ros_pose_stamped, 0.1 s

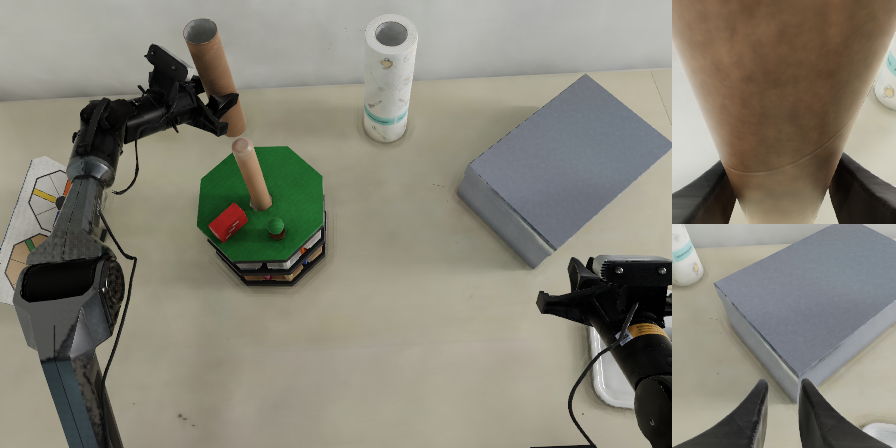R 265 -306 211, 81 -3 -59, -6 -100 -4, 17. L 627 205 150, 63 -60 -49, -69 -73 0, 50. Camera 70 22 865, 39 0 -92, -5 -100 -2
right_pose: {position: {x: 0.2647, y: -0.3056, z: 0.2110}, orientation: {x: -0.890, y: 0.034, z: -0.455, w: 0.002}}
right_gripper: {position: 0.0172}
left_pose: {position: {x: 0.6270, y: 0.2050, z: 0.1497}, orientation: {x: 0.803, y: -0.317, z: 0.469, w: 0.188}}
left_gripper: {position: 0.0497}

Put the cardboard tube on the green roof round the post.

right_pose: {position: {x: 0.2648, y: -0.3057, z: 0.2110}, orientation: {x: -0.890, y: 0.034, z: -0.455, w: 0.002}}
right_gripper: {position: 0.0168}
left_pose: {position: {x: 0.6270, y: 0.2040, z: 0.1530}, orientation: {x: 0.801, y: -0.320, z: 0.471, w: 0.188}}
left_gripper: {position: 0.0071}
